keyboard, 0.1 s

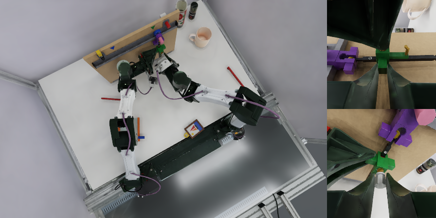R 2 770 354, -49 3 87, 79 -42 46, 18. L -37 781 379, 88 1 48, 0 100 -1, 14. Camera 958, 1 99 12, 100 -1 0

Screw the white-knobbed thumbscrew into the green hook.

R> j1 x18 L> x14
